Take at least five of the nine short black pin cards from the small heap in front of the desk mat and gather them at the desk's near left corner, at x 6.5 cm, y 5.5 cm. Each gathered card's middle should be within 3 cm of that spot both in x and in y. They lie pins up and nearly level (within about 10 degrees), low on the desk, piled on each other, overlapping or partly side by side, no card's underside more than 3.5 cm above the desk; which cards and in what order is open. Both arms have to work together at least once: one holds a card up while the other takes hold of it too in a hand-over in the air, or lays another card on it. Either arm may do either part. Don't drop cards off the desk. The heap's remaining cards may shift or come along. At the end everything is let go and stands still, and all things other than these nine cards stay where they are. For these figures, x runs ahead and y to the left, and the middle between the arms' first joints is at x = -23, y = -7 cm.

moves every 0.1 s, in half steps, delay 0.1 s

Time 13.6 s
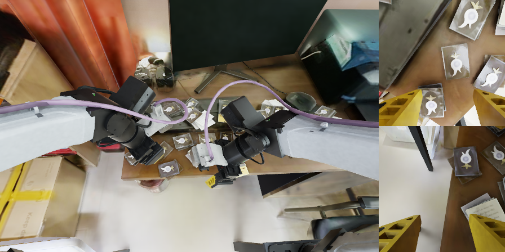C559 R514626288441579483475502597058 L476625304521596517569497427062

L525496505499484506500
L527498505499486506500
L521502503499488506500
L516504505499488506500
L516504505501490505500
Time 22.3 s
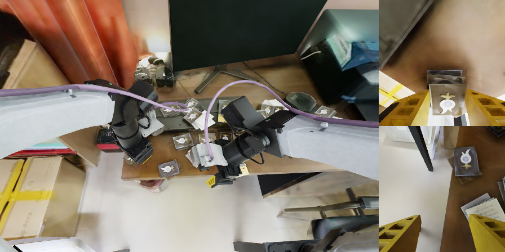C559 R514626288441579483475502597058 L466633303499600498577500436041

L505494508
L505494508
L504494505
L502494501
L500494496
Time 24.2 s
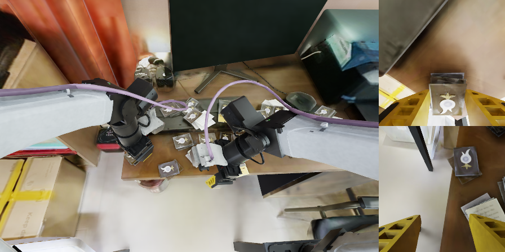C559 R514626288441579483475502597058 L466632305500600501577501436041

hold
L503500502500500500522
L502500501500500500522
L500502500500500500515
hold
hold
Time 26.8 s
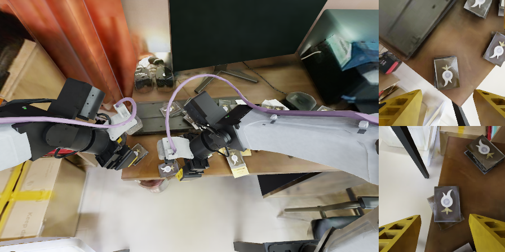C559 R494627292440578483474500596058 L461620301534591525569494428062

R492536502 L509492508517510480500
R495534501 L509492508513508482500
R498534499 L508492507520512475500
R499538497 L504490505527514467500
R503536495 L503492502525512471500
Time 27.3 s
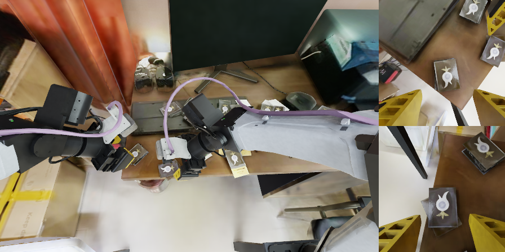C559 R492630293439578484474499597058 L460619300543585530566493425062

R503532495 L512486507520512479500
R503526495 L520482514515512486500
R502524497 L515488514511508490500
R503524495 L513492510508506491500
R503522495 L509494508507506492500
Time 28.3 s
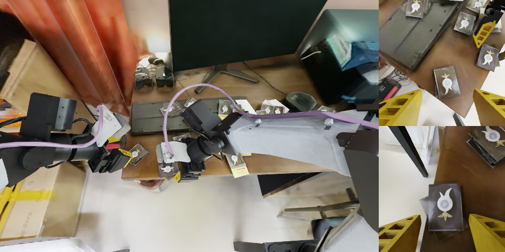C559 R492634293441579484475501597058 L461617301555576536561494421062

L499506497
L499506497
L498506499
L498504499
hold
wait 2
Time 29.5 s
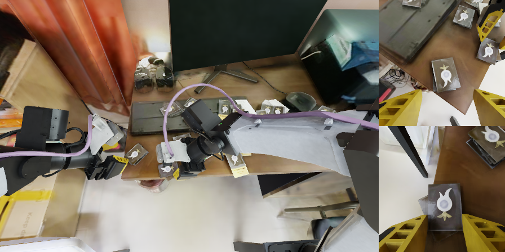C559 R492634293441579484475501597041 L458622298561570537560489421062

R502498501500500500494 L506450506550522455500
R495470504500498500504 L506452506547520461500
R491440507 L507452504543520463500
R488412509501496503500 L507458504540520468500
R492426505 L507466504531516476500
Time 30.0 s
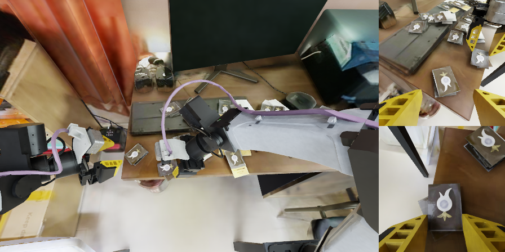C559 R491631294441579483474501597040 L456619298578545544553492415062

R477438512501488503500 L508472502523512486500
R457450521501482503500 L507474504517508491500
R438456533500476504500 L505480503512506496500
R452476518496478502500 L503488499507504497500
R466494503492480498500 L503492499
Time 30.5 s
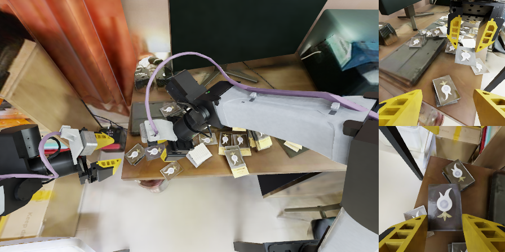C559 R482620302440578483468496595041 L457616298583535544548497412062

R473496495490482497500 L502494501
R468490499493482500500 L500496500
R469488500493484503500
R479490497493486503500
R483490494492488502500
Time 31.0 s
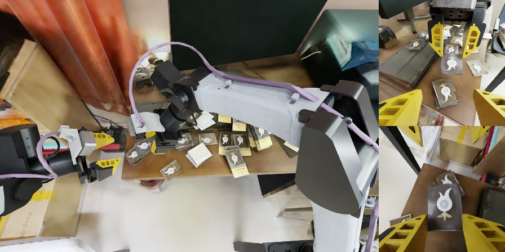C559 R475620306443579477459497591041 L457615298584533544547497412062

R485492493493490500500
R485492493495490501500
R486492492493490503500
R484492492493490503500
R487492490493492503500
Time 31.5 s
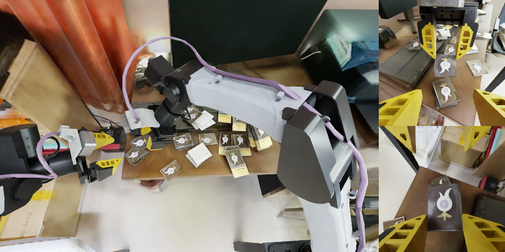C559 R473619308444579475456497590041 L457615298584533544547498412062

R493494489493494503500
R498494485493496503500
R497494486493496503500
R496494488493496503500
R496494488493496503500
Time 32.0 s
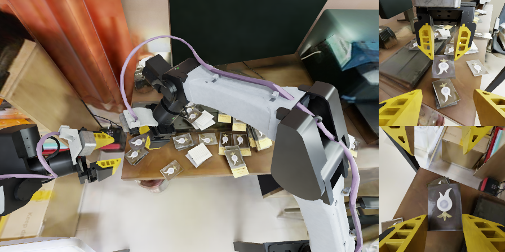C559 R472619308445579473454498589041 L457615298584533544547498412062

R496494491
R497496493
R498498496
hold
hold
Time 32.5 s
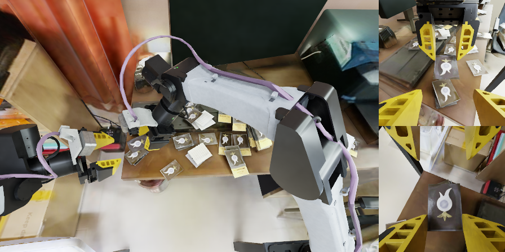C559 R471618307444578470452500588041 L457615298584533543547497412062

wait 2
L514508508502500501500
L524514514503500502500
L531520519
L528524519503496502500
L518518520503494502500
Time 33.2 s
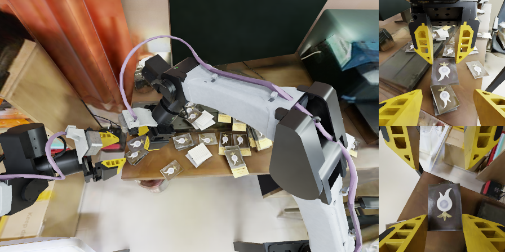C559 R471618307444577470452500588041 L460616299584533542545499411062

L515510521503494502500
L514504520503494502500
L516506519
L516506519
L515508521
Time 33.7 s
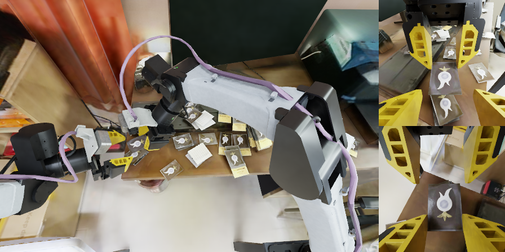C559 R471618307444577470452500588041 L464618301584533543546501411062

L510504518
L506502517
L502500515
L502500515
L503500514
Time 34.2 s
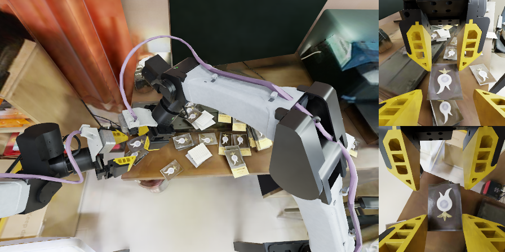C559 R471618307444577470452500588041 L465618301583533544546500411062

L503502514502498501472
L503500511502498501472
L501498510503498499484
L500496507503498499494
L500496507503498499494
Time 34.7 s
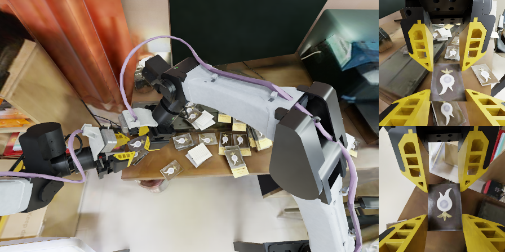C559 R471618307445578470452500588041 L465619302583534544547500412041

L500496504502498501494
L500496504500500500504
L500496504
L500496504
L498496503
L499496502
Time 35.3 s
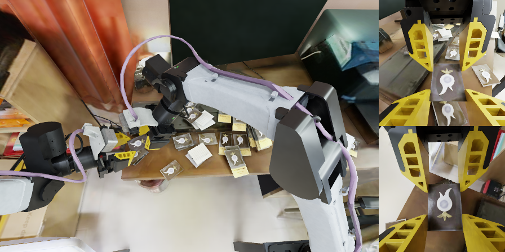C559 R471618307445578470452500588041 L466619303583534545547501412041

hold
R499500497
R498500496
R499500497
R499500497
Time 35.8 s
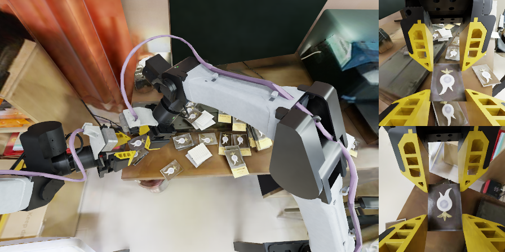C559 R471618307445578470452500588041 L466619303583534544547501412041

hold
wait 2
R499500497500500500517
R499500497500500500517
R499500497500500500512
R506500506 L500506493
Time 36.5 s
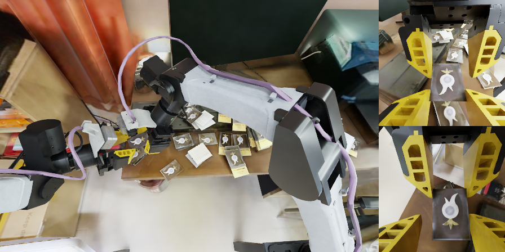C559 R470618306445578470451500587056 L466617304583533545547500412041

R508500510 L500510493
R508500510 L500510493
R531488519 L493522489
R554474530 L483536485
R571462540 L478550482
R580448541 L478552482
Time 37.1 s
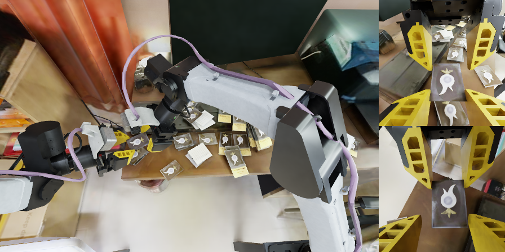C559 R474618308445578470453501588056 L464619303582533546548501412041

R576432536505496503500 L485546482497504501500
R570420531508494507500 L490536482
R547428514508492507500 L493534484
R527440502508492507500 L497534486
R510452492506492506500 L501524487
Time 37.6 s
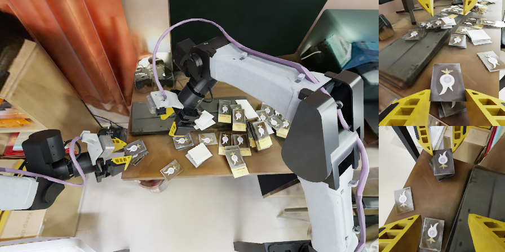C559 R488614317445578470455503589056 L461627302581535546549501413041

R500460488506494506500 L503514488
R498460492506494506500 L503506488501504498516
R497460493509496505500 L501508487499504497516
R498462496509496505500 L502512485497504498511
R498472496507498504500 L501512487495504497500
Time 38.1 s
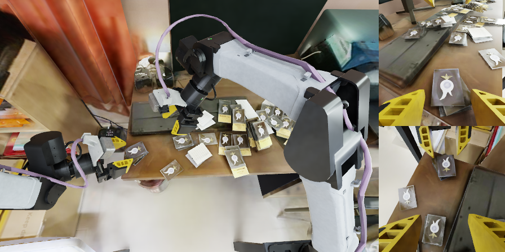C559 R489611317445578469454502589056 L461628302582534546549503413055

R498488499 L501512487495504497500
L501506491
R500510500 L493474491
R500510500 L486448492
R499510502 L482430491
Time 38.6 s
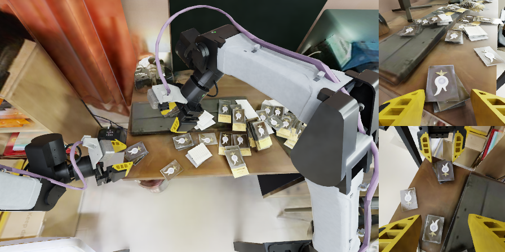C559 R488607316444577471453498588056 L460628300583534545547500412055

R500510500 L489446491
R501510503 L488466488493502500500
R502510501 L486478485488502500500
R502510501 L482472487491500499500
R501508503 L485466491
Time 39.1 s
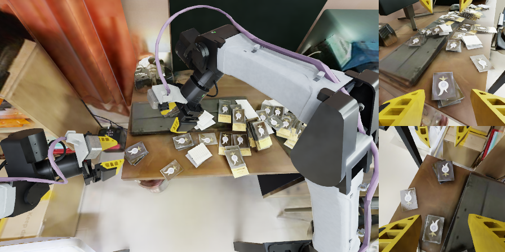C559 R488607316444577471453498588056 L457620299583534545548502412055

R501508503 L489472491
R502508501 L491478492
R500508500 L492476493
R500508500 L491474495
R502508501 L492470498
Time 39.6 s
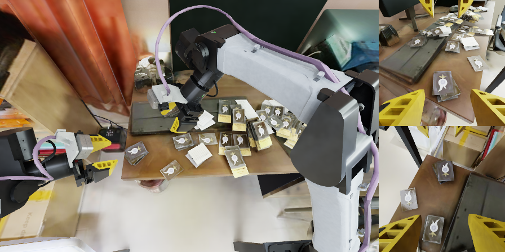C559 R488607316444577471453498588056 L454616297583534545548500412055

R500508500 L494474499
R500508500 L497480501
R500508500 L500484500
R502506501 L499484502
R500502500 L500482504
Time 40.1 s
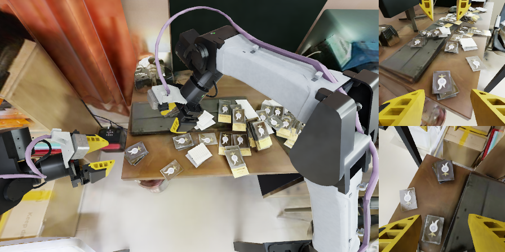C559 R488608316444577471453499588056 L454614296583535544547499412055

R500500500 L499482506
L499484506
L501492503
hold
hold
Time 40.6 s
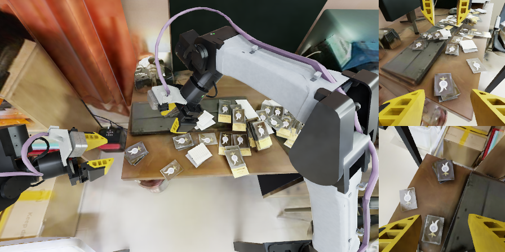C559 R488608316444577471453499588056 L453612297583534544547500412055

hold
hold
hold
hold
hold
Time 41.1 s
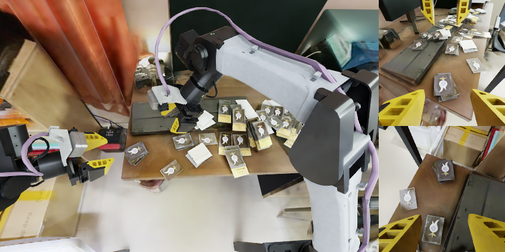C559 R488608316444577471453499588056 L453612297583534544547500412055

hold
hold
hold
hold
hold
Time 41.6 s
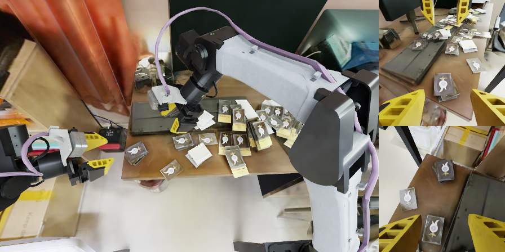C559 R488608316444577471453499588056 L453612297583534544547500412055

hold
hold
hold
hold
hold
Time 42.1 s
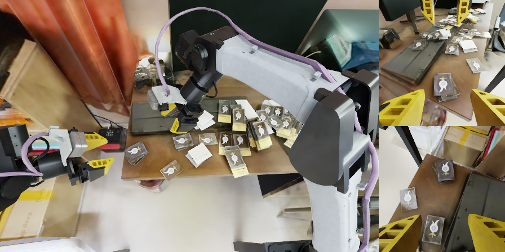C559 R488608316444577471453499588056 L453612297583534544547500412055

done
